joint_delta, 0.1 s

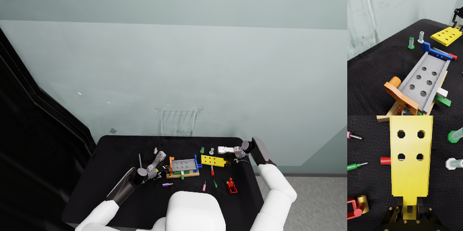R joints 88 39 -113 -44 36 -5 64, 561 -304 105, 10 33 -94, 99 -1 10, 24. L joints -19 47 36 -104 -41 34 -12, 489 109 108, 58 -57 -58, -71 -70 -1, 0. Camera -79 65 1197, 70 2 -71, 5 -100 3

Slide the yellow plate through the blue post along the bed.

R504412483609473446576476
